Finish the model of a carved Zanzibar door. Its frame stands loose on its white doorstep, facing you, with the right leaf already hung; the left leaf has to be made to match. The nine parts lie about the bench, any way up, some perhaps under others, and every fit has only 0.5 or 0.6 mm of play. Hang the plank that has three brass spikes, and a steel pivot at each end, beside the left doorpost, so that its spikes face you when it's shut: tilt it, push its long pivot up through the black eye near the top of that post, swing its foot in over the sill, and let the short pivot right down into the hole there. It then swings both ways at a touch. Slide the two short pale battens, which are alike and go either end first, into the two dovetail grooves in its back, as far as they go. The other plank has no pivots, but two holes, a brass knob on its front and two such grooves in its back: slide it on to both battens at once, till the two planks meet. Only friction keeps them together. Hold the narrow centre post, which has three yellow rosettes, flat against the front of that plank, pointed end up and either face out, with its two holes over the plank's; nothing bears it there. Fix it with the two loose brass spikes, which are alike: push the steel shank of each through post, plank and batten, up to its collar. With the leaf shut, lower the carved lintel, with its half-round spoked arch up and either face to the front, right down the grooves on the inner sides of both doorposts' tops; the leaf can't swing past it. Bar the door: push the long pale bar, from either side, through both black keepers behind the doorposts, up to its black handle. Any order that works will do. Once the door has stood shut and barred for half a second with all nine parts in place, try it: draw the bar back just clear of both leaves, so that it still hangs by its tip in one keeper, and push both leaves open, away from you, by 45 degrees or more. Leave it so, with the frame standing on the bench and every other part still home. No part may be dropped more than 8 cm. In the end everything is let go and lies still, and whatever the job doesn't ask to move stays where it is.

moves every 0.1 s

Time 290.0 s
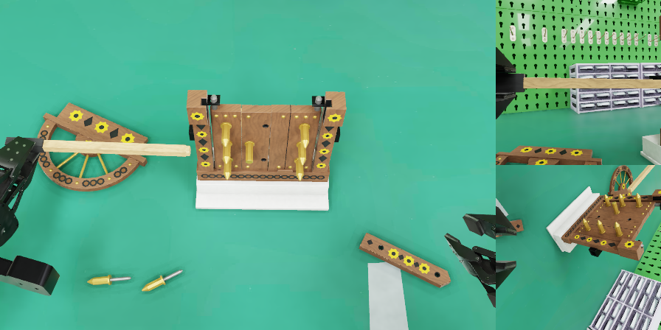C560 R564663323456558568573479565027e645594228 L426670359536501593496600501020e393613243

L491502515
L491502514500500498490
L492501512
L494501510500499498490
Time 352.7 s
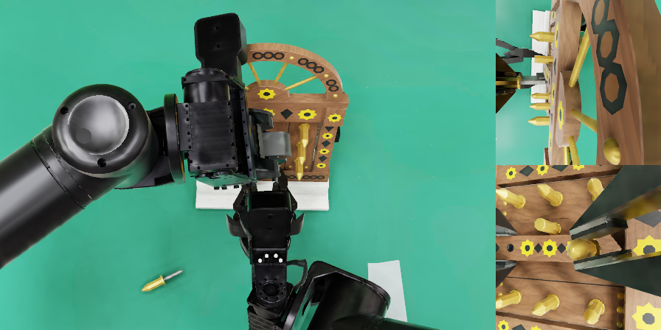C560 R506686359499518598600499501025e573639266 L506660345525590537596473500010e425615277

hold
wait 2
L499500500499501500491
L499500501
L499500503
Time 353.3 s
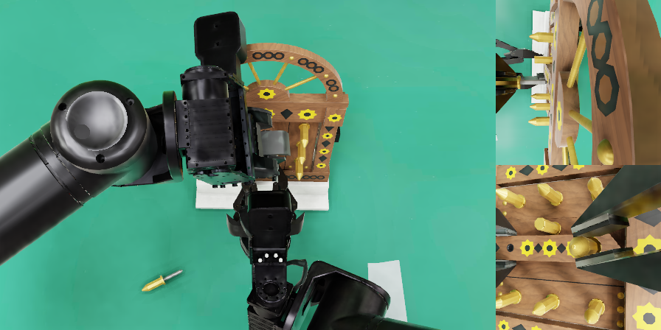C560 R506686359499518598600499501025e573639266 L506660346525590536596473499010e425614277

L500500502499500499491
L500500503
L499500504
L500499505e501492504
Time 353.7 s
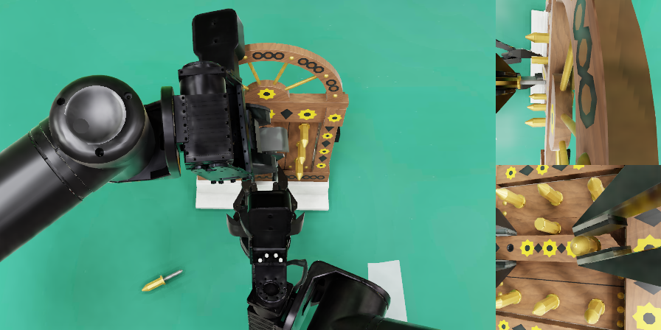C560 R506686359499518598600499501025e573639266 L506660347526590536596473499010e425614277

L501499505e501492505
L499499505
L500499504
L500499502
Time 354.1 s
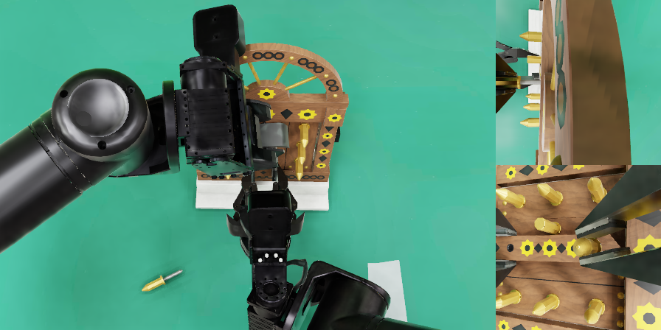C560 R506686359499518598600499501025e573639266 L506660348526590535596473499010e425612278

hold
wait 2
R500500500500500500514
R500500500500500500509
R500500500500500500507
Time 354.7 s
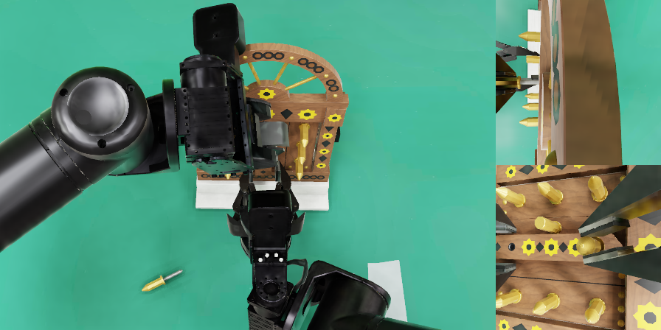C560 R506686359499518598600499501032e573639266 L506660348526590536596473499010e425612279

hold
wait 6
L500501500500500501509
L501501501
L501502501
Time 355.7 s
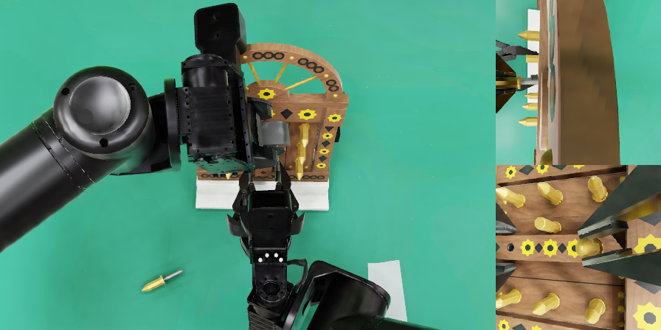C560 R506686359499518598600499501033e573639266 L506660348525590535596473500011e426612279

L501502501
hold
hold
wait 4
L499500500501501501500
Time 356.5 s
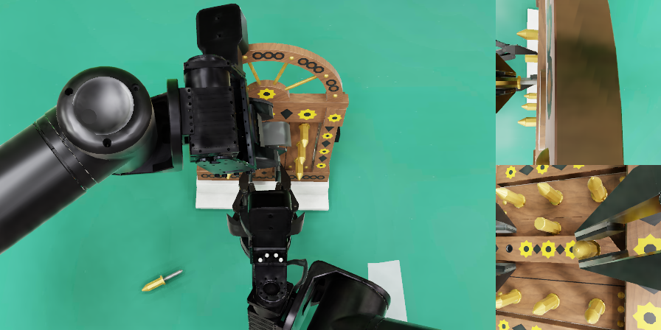C560 R506686359499518598600499501033e573639266 L507660349525590536596474499011e426612279

L499500501
L500499501
L500499502
L500500503
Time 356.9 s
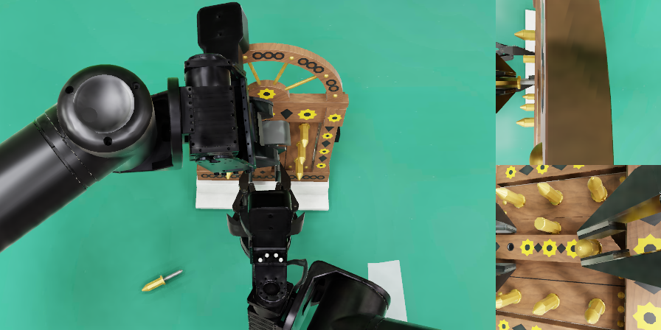C560 R506686359499518598600499501033e573639266 L506660349525590536597474499011e426612279

L500500504
L500500504
L500500504
L500500503
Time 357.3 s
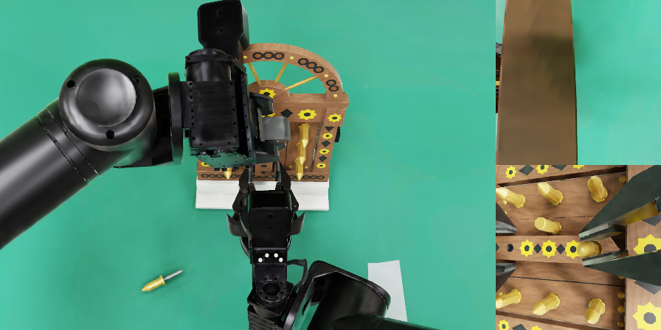C560 R506686359499518598600499501033e573639266 L507660351525590536597474499011e427611280

L499500503
hold
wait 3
L500500501
L500500502
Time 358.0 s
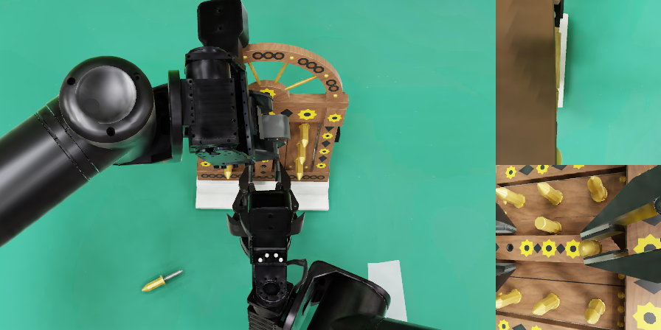C560 R506686359499518598600499501033e573639266 L506660351525590536597474498011e427611280

L500500504
L500500505
L500499505
L500499505
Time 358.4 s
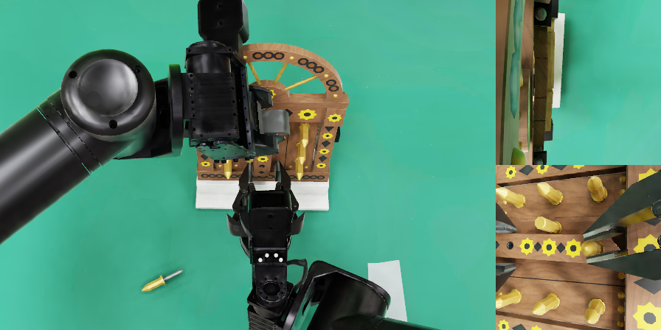C560 R506686359499518598600499501033e573639266 L506660353525590536597474498011e428610281

L500500504
L500500503
hold
hold
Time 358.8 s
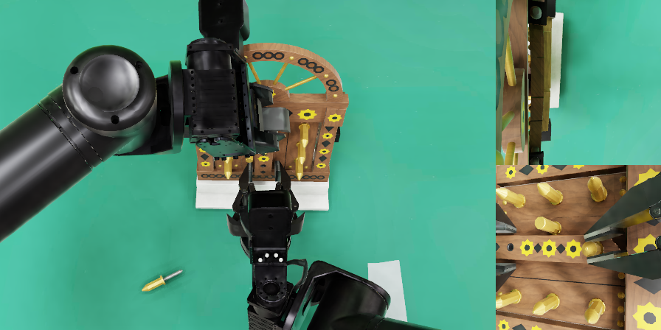C560 R506686359499518598600499501033e573639266 L507660354525590536597474498011e429610281

hold
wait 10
L500500501500500500490
L500500500
L500500500500500500512
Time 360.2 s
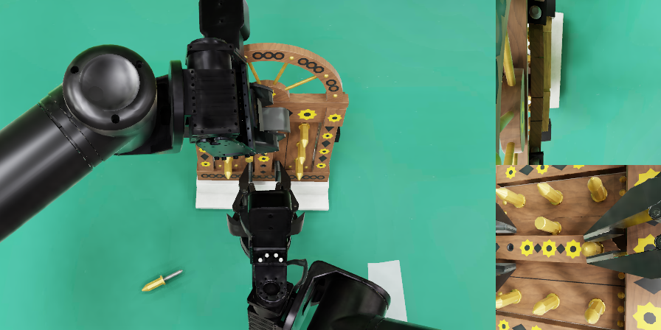C560 R506686359499518598600499501033e573639266 L507660354525590536597474498011e429610281

L500500500500500500512
L500500500500500500509
hold
hold
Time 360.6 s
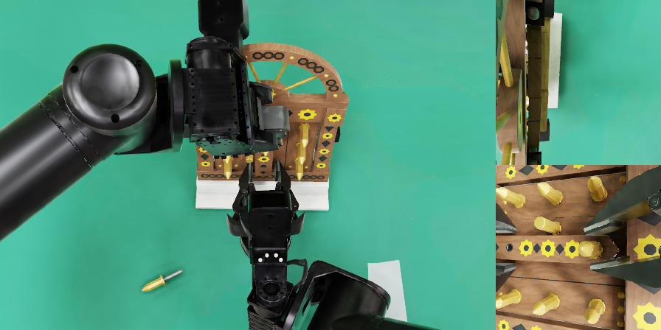C560 R506686359499518598600499501033e574639266 L506660354525590536597474498020e429610281

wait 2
R500500496 L500500494
R500500491 L500500490
R501501484 L500500484
R502502480 L499500479
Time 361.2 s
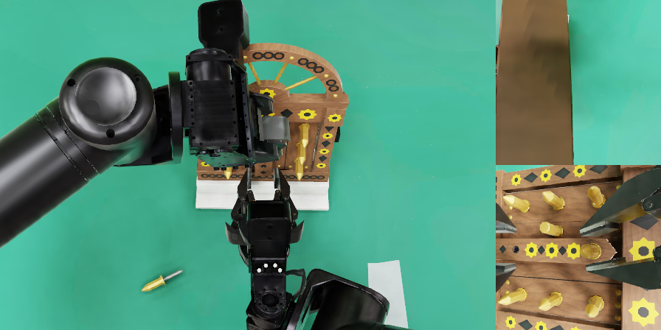C560 R506685355499518598600499501033e576640265 L506660349524590536597475498020e426611279

R503502480499499499500 L499501480500501500500
R506501482498499499500 L498502483500502500500
R516496481496497497500 L494505484502505499508
R524492479494494495500 L489509483503507498508
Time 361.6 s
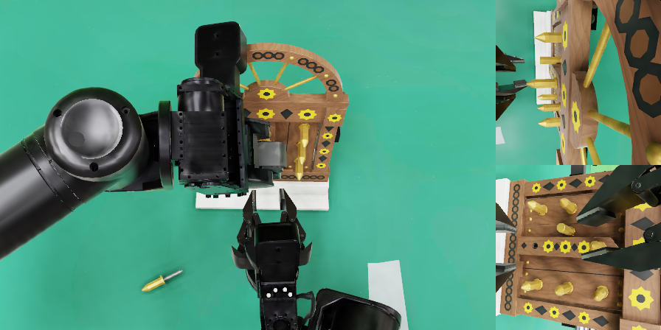C560 R509685346496523597600497505033e585639264 L505662342527589536596474492025e421613276

R521492488497496496500e536493495 L490507488502505499506
R523490492497495496500e536491494 L490508491503506500500
R527490488494493496500 L489509492505509499500
R536487488494492494500 L484513491504509499500
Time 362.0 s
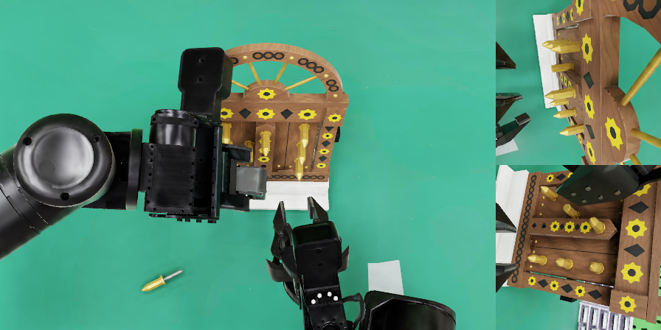C560 R519682341488530595598491515033e601633263 L501665339533587538594473481028e415613271

R522489494497495496500 L489508494502505499500
R522489494497495497500 L489508494503506499500
R526489490495492496500 L488510493505509499500
R537486490495491494500 L483514492505510499500
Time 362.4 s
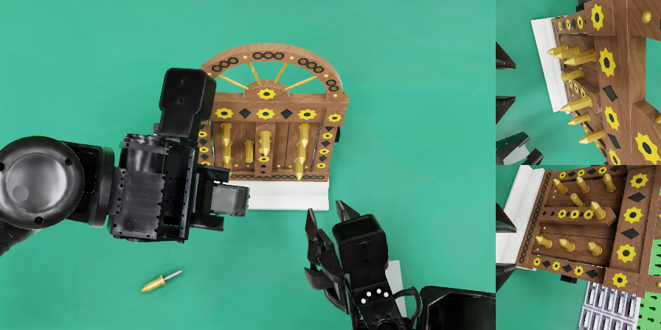C560 R526678337482536591596488524033e613625261 L497668337538584539592473471028e410613267

R525489495497495496500 L490509494503506499500
R524489495497495496500 L489509494503506500500
R526489489495491495500 L488510493505509499500
R537485490496491494500 L483514491505509499500
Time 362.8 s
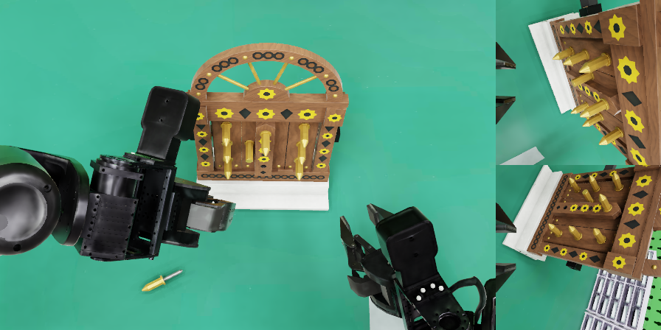C560 R538674333472544585591483538033e627613256 L491673334545580540586474456028e404612262

R525488495498495496500e522481481 L489510492503506500500
R525489494498495497500e520482479 L490510492503506500500
R527489489496491497500 L488511492505509499500
R538487490496491495500 L483515491506509499500
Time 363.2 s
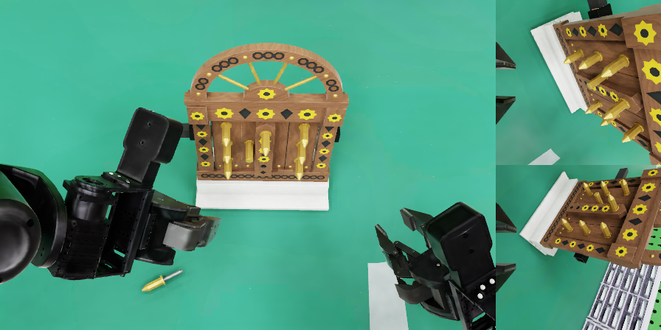C560 R548670328464550579585481550033e636604247 L487677332550577540580476445028e400611257

R525489495498495496500 L490510493503505499500
R525489495498495496500 L489512491504506499500
R527488490497491497500 L486513491507510498500
R533486493498493496500 L483516489505509500500
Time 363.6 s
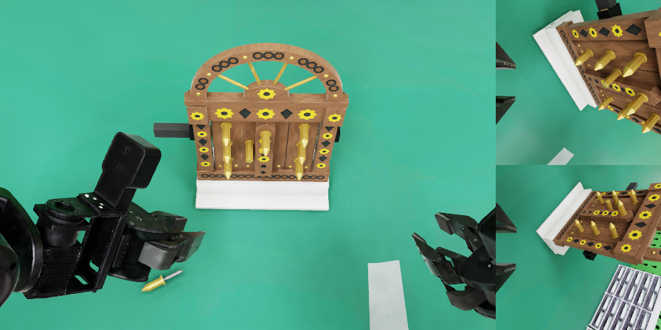C560 R558666324458555572577480560033e642595238 L481681329556572540573480434028e395610250

R527489495498495497500 L482518488507510499500
R521489495499495498500 L479519487510513498500
R514493498500497498500 L475524484509512499500
R507497501 L478521487508510499500
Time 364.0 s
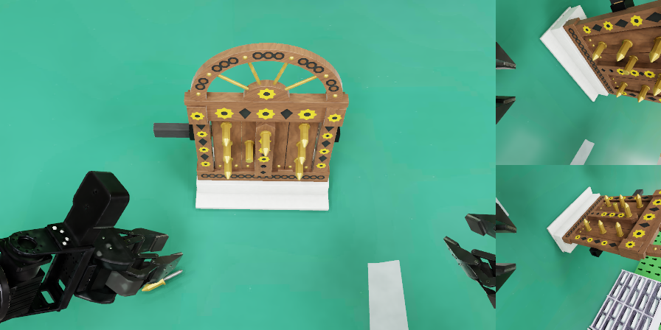C560 R564663323455558568573479565033e645590231 L474687325565565540559490420028e392609244

R501499501 L483517489506507499500
R501499501 L486514491504505499500
R501499501 L489512493504505499500
R501499501 L489510495504504500500
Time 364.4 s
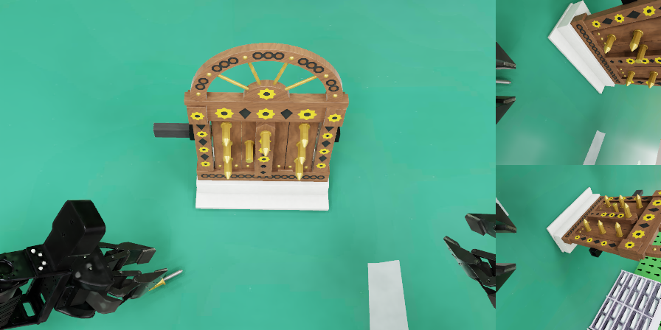C560 R564663323455558568573479565033e645590231 L469691322570560539552495414028e391609240

L491509495503503500500
L493507496502503500500
L495505497
L495504498502501500500
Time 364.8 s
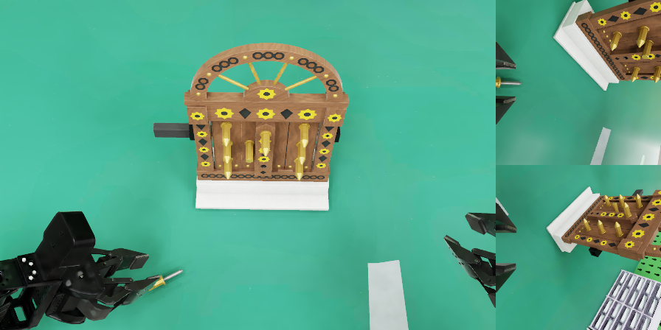C560 R564663323455558568573479565033e645590231 L467693321571559538549497413028e390610240

L495505497503502499500
L493507495502503500500
L495506497
L499502499
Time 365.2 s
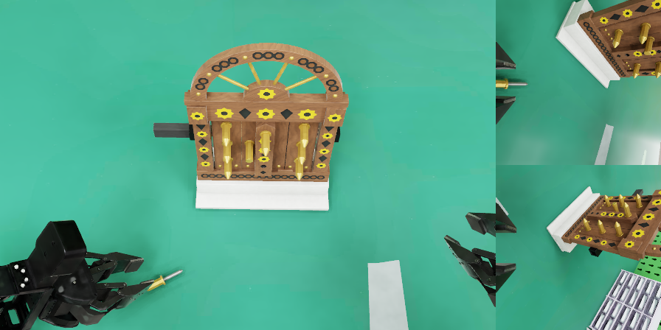C560 R564663323455558568573479565033e645590231 L465695321572558538546500411028e391610239

hold
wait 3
L501504499
L502507500500501499500
L502512500500502499500
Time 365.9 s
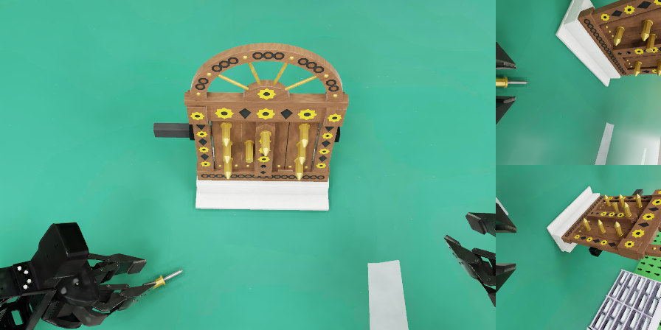C560 R564663323456558568573479565033e645590231 L466696320573557537545500411028e391612240

L502514501
L502516501500502500500
L502516501
L501514501
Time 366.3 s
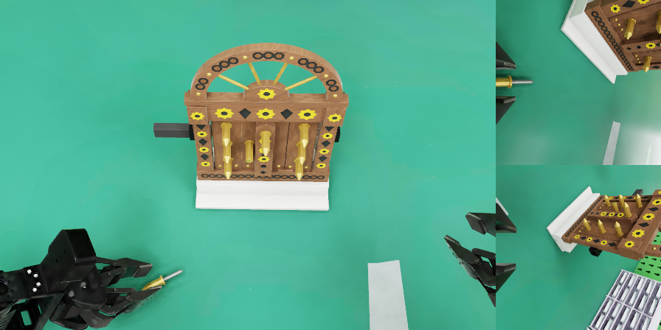C560 R564663323456558568573479565033e645590231 L467702321574557535543500410028e394616242

L501511500
L501507500
L500505500
L499503501500500500472
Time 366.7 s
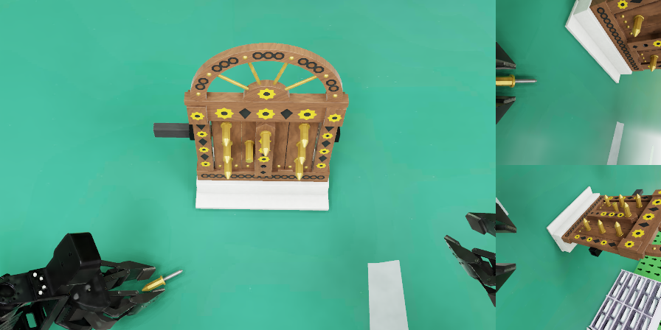C560 R564663323456558568573479565033e645590231 L468705321574557535543500410023e395618242

L499502500500500500472
L499501500500500500483
L499501500500500500490
L499501500500500500490
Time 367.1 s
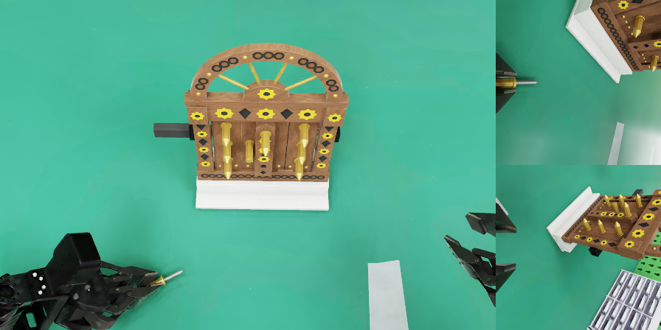C560 R564663323456558568573479565033e645590231 L468705321574557535543500410011e395618242

L500501500500500500490
L500496500
L499491500
L499481501
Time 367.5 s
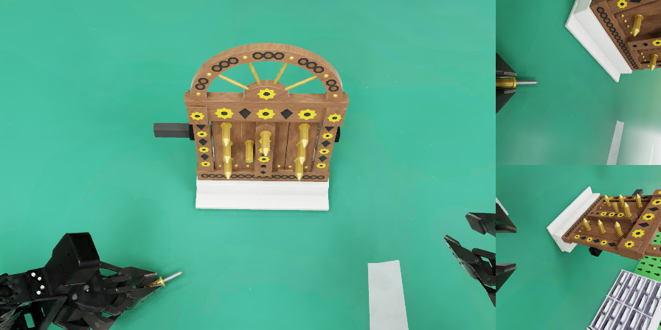C560 R564663323456558568573479565033e645590231 L467703320574557535542500409011e394616242

L500472502
L501472503
L501477503
L501487503
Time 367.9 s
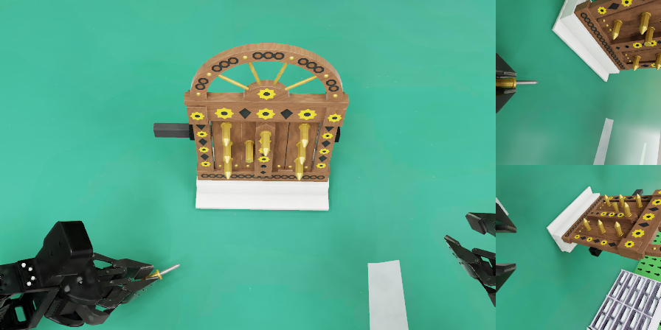C560 R564663323456558568573479565033e645590231 L467695320574557535542500409011e391612240

L500493503
L500497502
L500497502
L501497502
L500497502
L500498502
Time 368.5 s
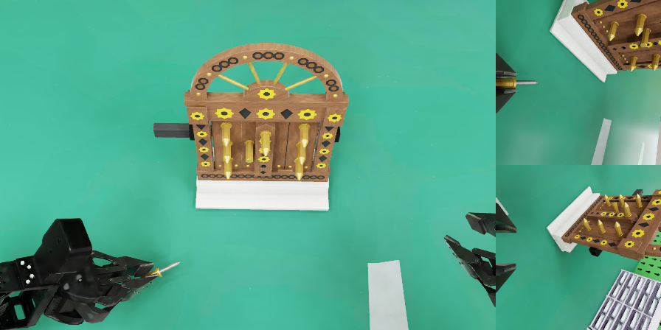C560 R564663323456558569573479565033e645590231 L467694321574557535543500410011e391611240

hold
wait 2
L504498502499497500490
L508497504497494501490
L516495506496490501490
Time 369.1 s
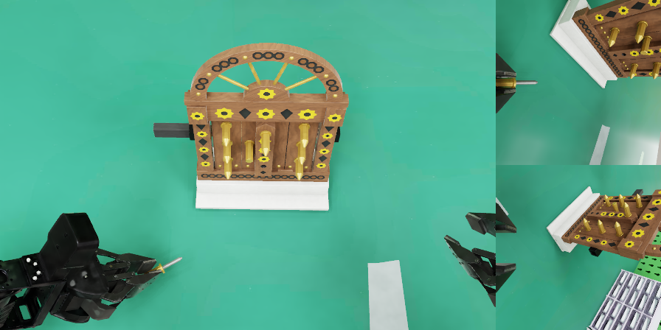C560 R564663323456558569573479565033e645590231 L469694322571559539550498413011e391611241

L520493508495486500490
L526491507495485499490
L527491508495484499490
L528491509495484499490
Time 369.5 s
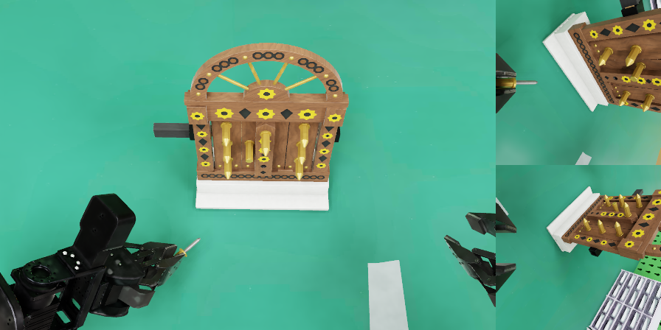C560 R564663323456558569573479565033e645590231 L477691327560562551570491429011e393613243

L527491509496484499490
L527490509497484498490
L527491508496483497490
L527493508496483497490
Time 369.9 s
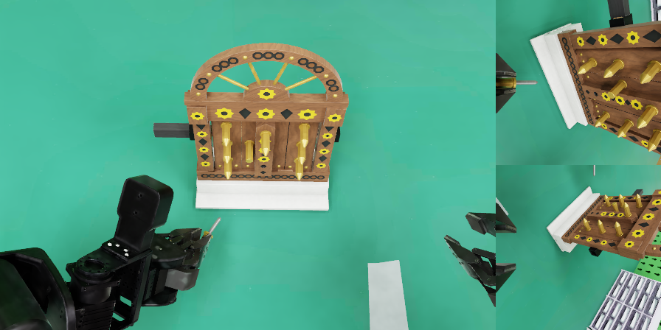C560 R564663323456558569573479565033e645590231 L487688332546564561586486450011e399619248

L528493508497483497490
L528492508498483496490e523527505
L528492507499483495490e526529504
L526494507499482495490
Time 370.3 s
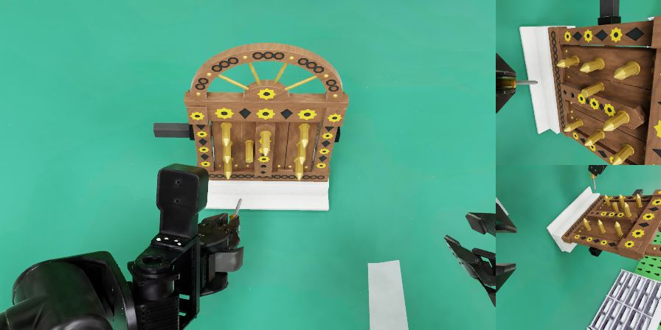C560 R564663323456558569573479565033e645590231 L496684336531563571595481475011e408628251

L525496507499484495490
L517498504499491497490
L512499505499493498490
L510498509500491498490
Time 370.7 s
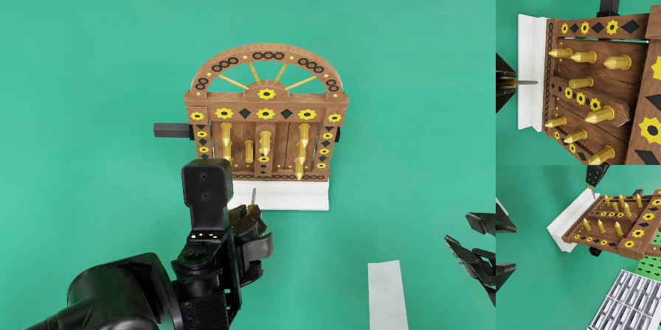C560 R564663323456558569573479565033e645590231 L503683339522563575597477491011e416635253

L512498508500492497490
L507500507500495498490
L503500508
L502500508501498500490
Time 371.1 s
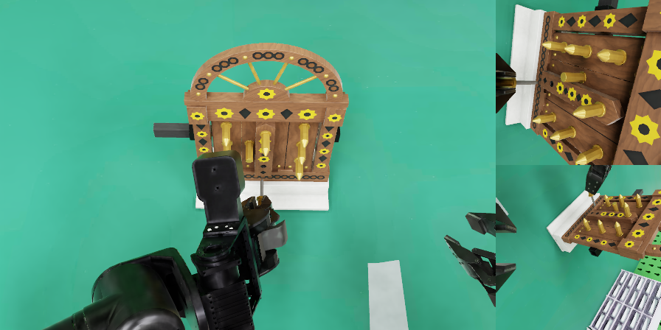C560 R564663323456558569573479565033e645590231 L505682342519562576597474497011e421637254

L502499508
L502500504
L501500505
L501500506
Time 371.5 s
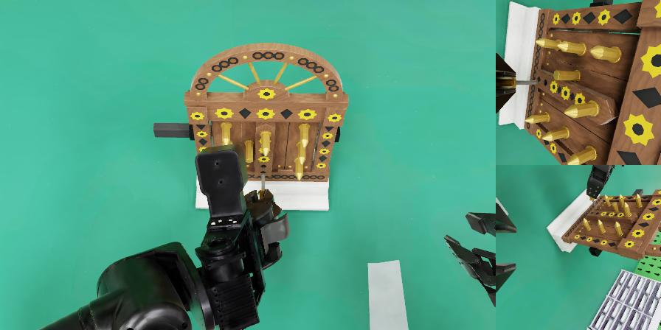C560 R564663323456558569573479565033e645590231 L506682344518562576597474498011e422637256

L500500505
L500500502
hold
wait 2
L501501501
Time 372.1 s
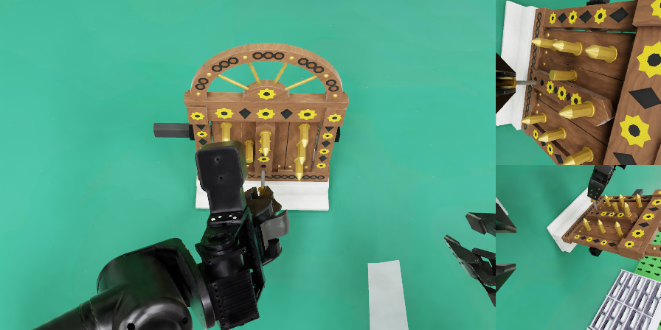C560 R564663323456558569573479565033e645590231 L506682345518562577597474498011e423637256

L501501502500499500490
L501501502
L501501502
hold
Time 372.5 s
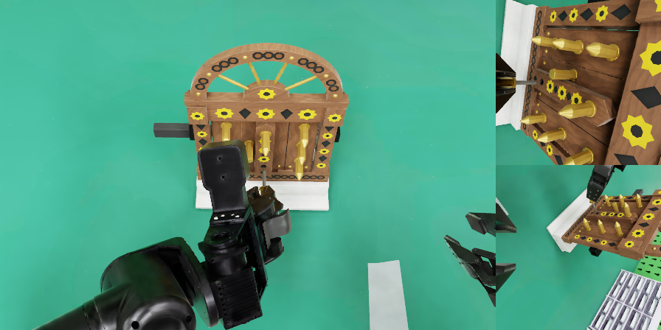C560 R564663323456558569573479565033e645590231 L506683346518562576597474499011e424638256

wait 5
L500500501
hold
L500500502
L500500502
L500500503
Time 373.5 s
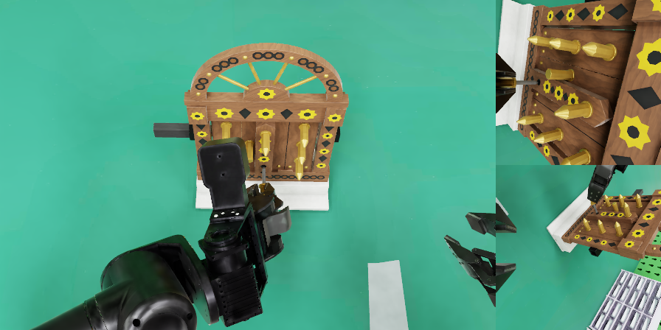C560 R564663323456558569573479565033e645590231 L506682347517562577597474499011e424638257

L500500503
L500500504
L500500504
L500500504
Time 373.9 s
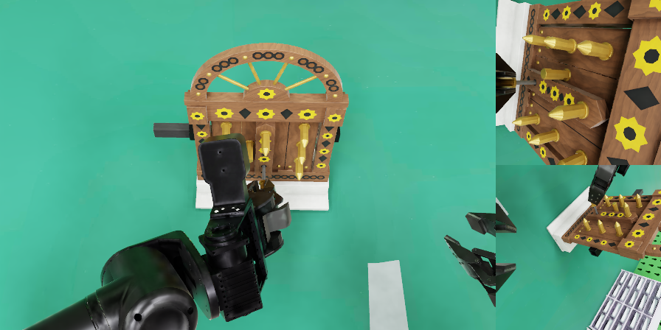C560 R564663323456558569573479565033e645590231 L506682348517562577597475499011e425637257

L500500504
L500500503
hold
hold
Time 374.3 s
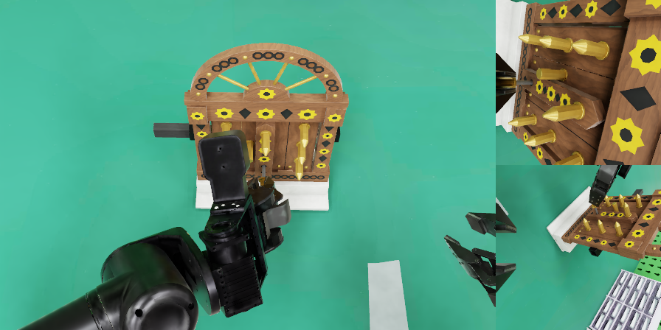C560 R564663323456558569573479565033e645590231 L506682349517562577597475499011e425637258

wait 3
L500500501501500500509
hold
L500500502
L500500502
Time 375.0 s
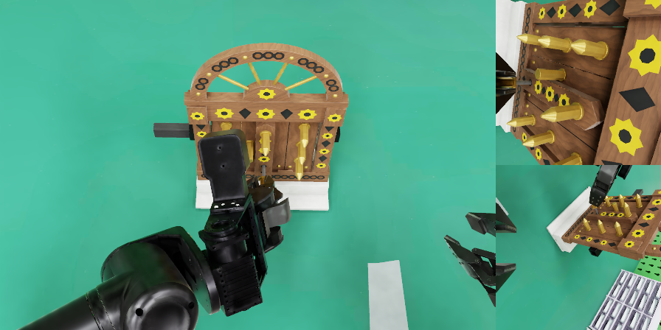C560 R564663323456558569573479565033e645590231 L506682350517561577597474499011e425637258

L500500504
L500500504
L500500504
L500499504
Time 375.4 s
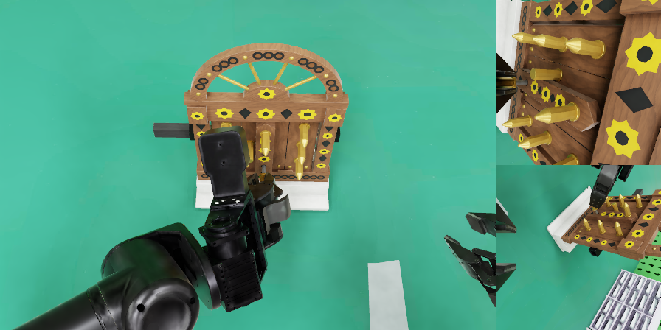C560 R564663323456558569573479565033e645590231 L506682351517561577597475498011e426637259

L500499504
L500500504
L500499503
L500499501
